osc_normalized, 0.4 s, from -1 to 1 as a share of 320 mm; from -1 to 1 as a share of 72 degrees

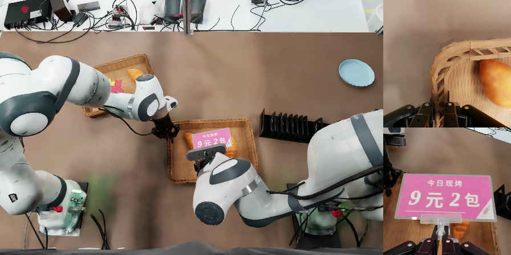R 108 -98 227, 66 -12 -74, 12 -96 26, 8. L 249 84 42, -33 -20 -92, 6 -98 19, 13. Camera -180 -18 1075, 43 0 -90, 0 -100 0

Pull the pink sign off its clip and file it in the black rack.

[0.158, -0.088, 0.005, -0.178, 0.054, 0.054, 1.00, 0.000, 0.000, 0.000, 0.000, 0.000, 0.000, 1.00]
